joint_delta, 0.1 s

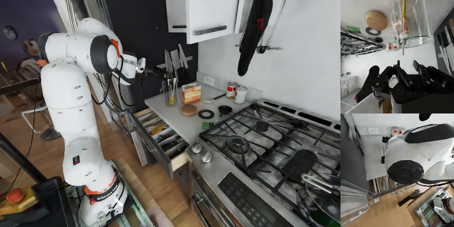R joints -13 12 56 -112 -88 113 120, 634 278 269, 82 -42 -40, 49 86 11, 51. Camera 43 -478 593, 50 66 -57, 75 -66 -10

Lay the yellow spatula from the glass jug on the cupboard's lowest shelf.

R506563475522446501513491
